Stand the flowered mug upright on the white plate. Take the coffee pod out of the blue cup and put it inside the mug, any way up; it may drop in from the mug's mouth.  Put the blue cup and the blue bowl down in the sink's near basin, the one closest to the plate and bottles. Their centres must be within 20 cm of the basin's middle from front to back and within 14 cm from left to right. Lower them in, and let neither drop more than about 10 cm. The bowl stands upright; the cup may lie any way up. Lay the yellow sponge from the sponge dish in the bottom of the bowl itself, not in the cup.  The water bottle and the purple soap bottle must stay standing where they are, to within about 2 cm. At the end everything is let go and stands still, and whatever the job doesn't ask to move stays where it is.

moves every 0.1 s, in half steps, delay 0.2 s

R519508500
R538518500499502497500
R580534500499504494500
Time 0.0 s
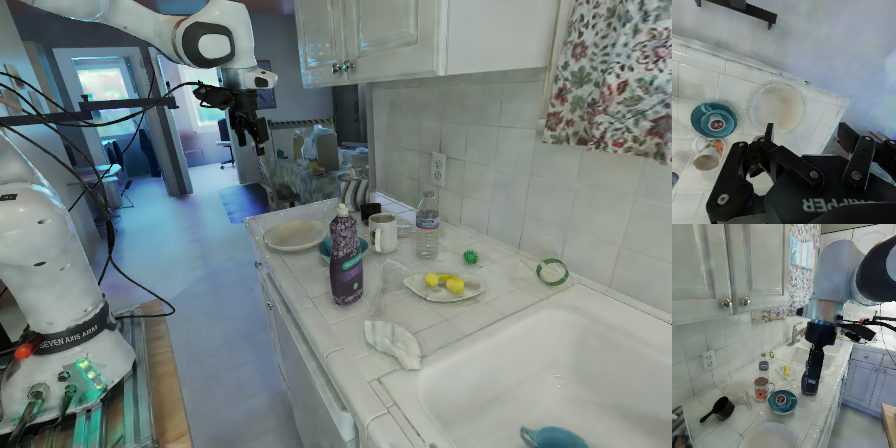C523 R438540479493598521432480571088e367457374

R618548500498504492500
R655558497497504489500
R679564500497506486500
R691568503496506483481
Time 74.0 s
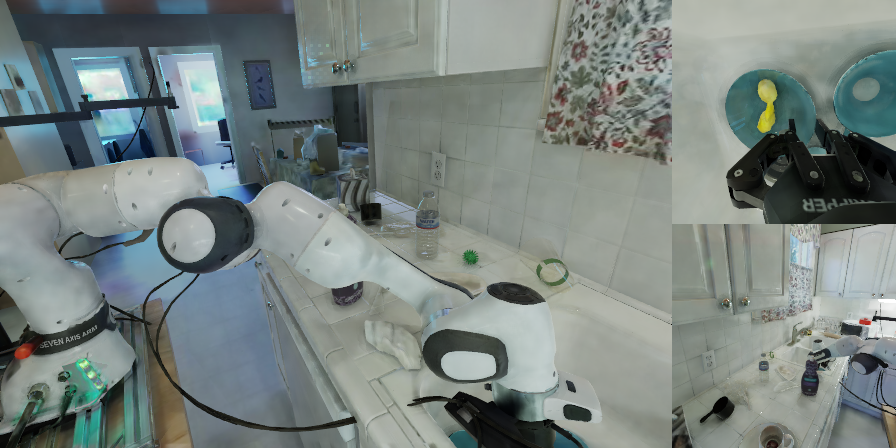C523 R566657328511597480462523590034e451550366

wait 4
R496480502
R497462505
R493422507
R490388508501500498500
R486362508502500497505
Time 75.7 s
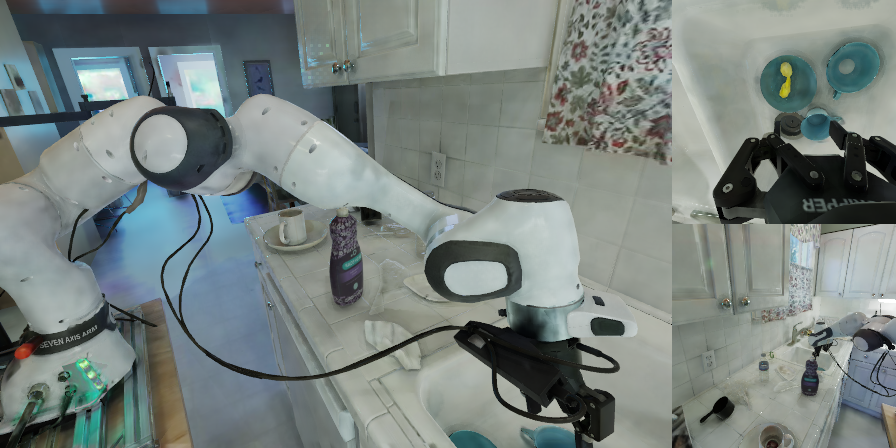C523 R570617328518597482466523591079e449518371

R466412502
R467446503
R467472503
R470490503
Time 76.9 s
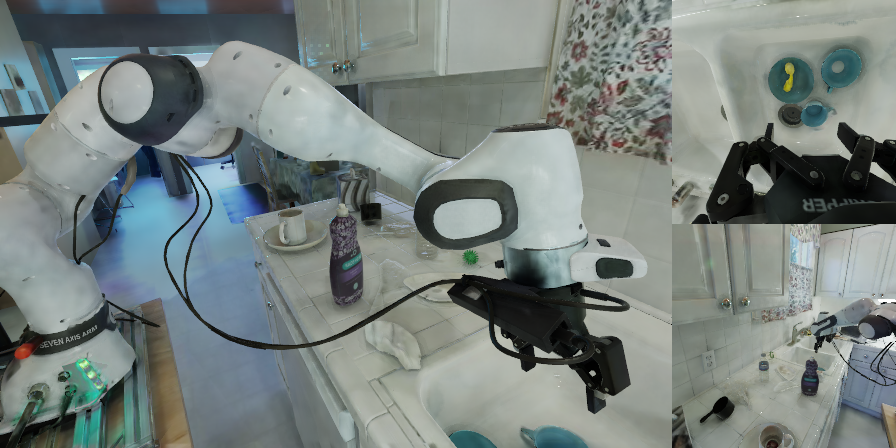C523 R566601328518597483464522590087e445505372

R506506499
R508504498
R509500501
R509500501
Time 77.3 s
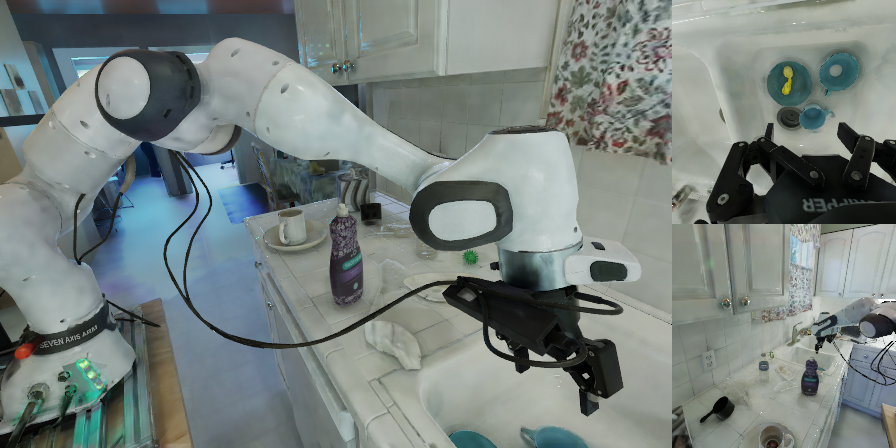C523 R565602328518597484464522591087e444504372

R507502500
R506502499
R506502499
R506502499
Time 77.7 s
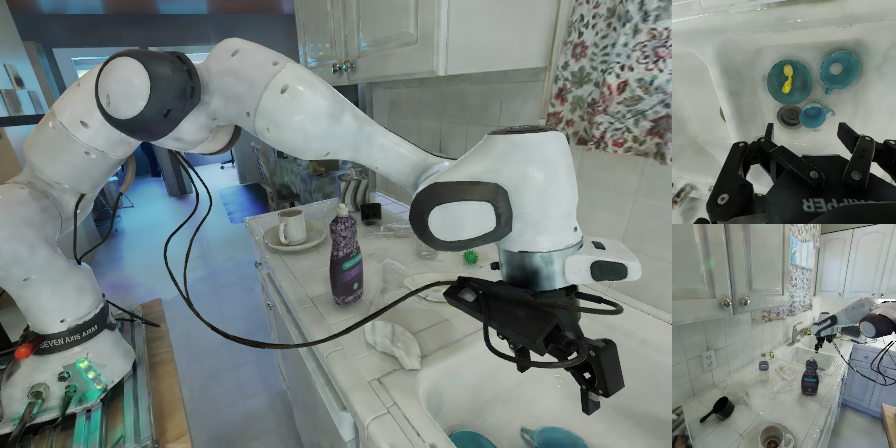C523 R566602328519597484464522591087e444505372

R506502499
R506502499
R506502499
R506502499
R506502499
R506502499
R504502498
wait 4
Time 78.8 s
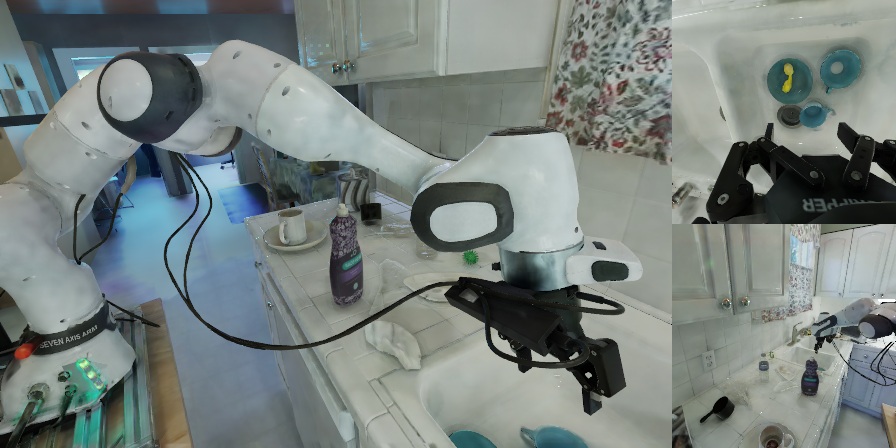C523 R566602328519597484464522591087e445505372

hold
hold
hold
hold
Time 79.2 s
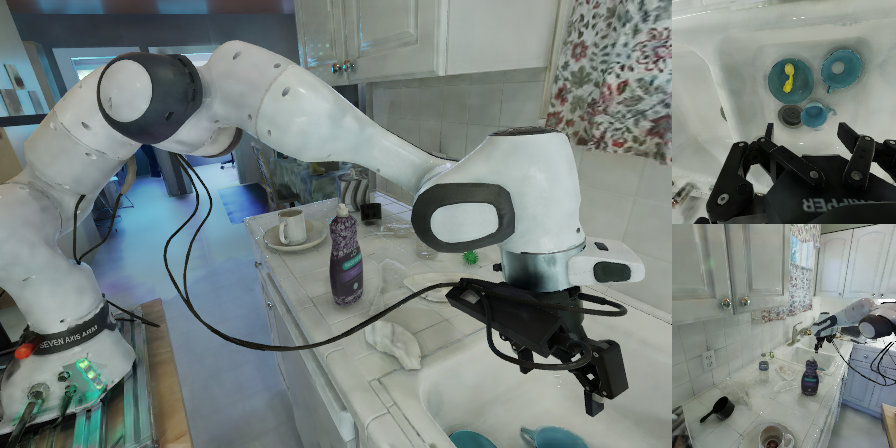C523 R566602328519597483464522591087e445505372

hold
hold
hold
hold
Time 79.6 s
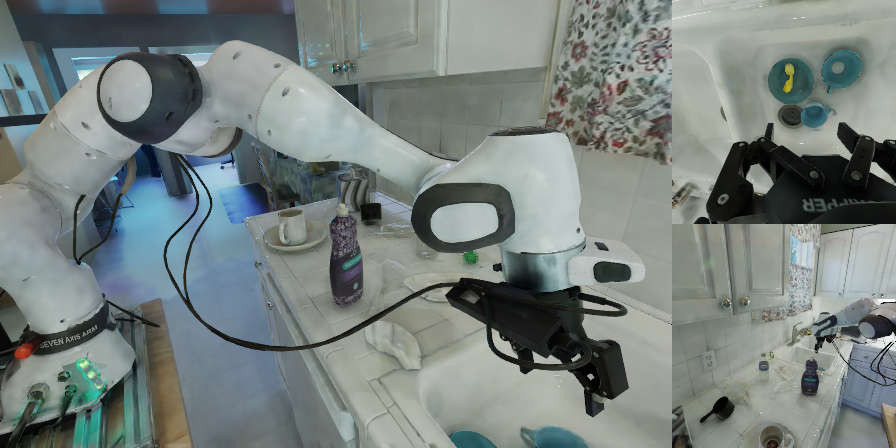C523 R566602328519597483464522591087e445505372

hold
hold
hold
hold
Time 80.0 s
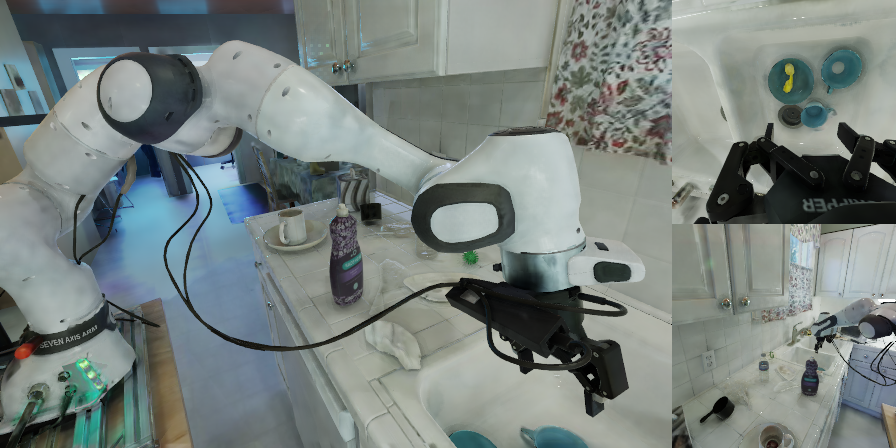C523 R566602328519597483464522591087e445505372

hold
hold
hold
hold
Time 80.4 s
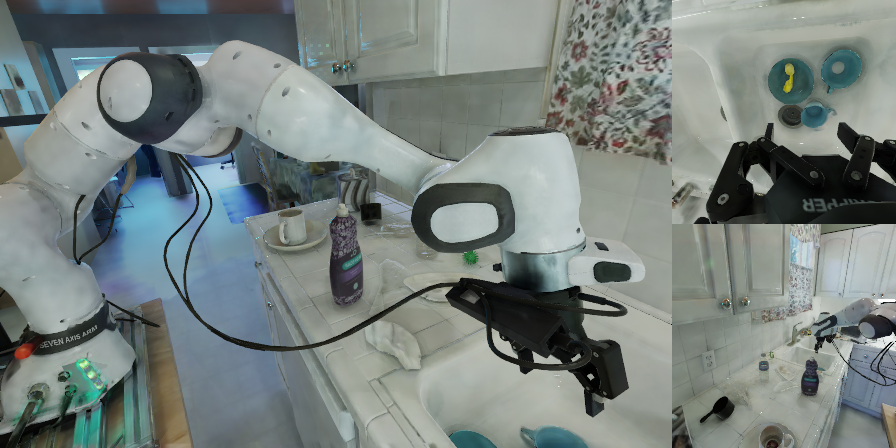C523 R566602328519597483464522591087e445505372

done
